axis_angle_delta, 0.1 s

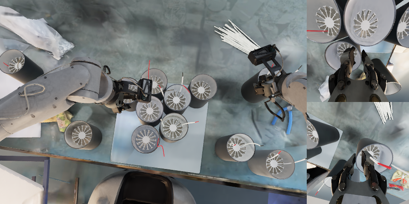R 507 -295 177, 30 18 -94, 51 -86 0, 16. L 389 119 135, 3 -34 -94, -100 -9 0, 17. Camera 239 7 928, 21 3 -98, 16 -99 0

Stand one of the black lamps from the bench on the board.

right position: -5.0 3.2 -0.1; rotation: 0.00 0.00 1.00 13.0; gripper: 0.0
left position: -0.1 0.0 -0.2; gripper: 3.0
